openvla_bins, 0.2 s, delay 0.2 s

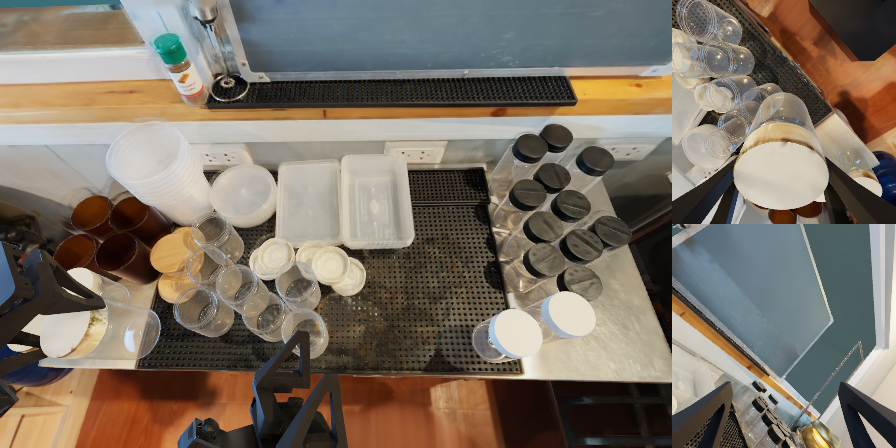R -24 143 346, 31 -95 -5, 41 18 -89, 81. L -271 101 337, 28 38 88, -69 71 -9, 59. Camera 576, -4 -45 -89

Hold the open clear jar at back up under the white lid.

128 128 128 129 128 129 209 110 135 134 120 111 125 116
